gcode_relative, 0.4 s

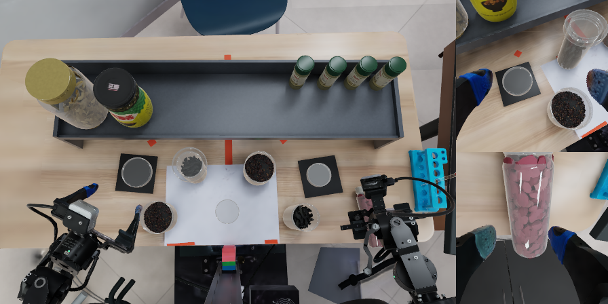R 142 -346 83, 7 -27 -96, 13 -95 28, 53. L 200 223 204, 78 -39 -50, -45 -89 -1, 94. Camera 153 -7 848, 20 0 -98, -3 -100 -1

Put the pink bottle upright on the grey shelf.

T1 G91 G1 X-3.1 Y-2.3 Z-1.2 A-0.1 B0.4 C0.4 S54.1
T2 G91 G1 X0.0 Y0.0 Z0.0 A0.0 B0.0 C0.0 S94.6
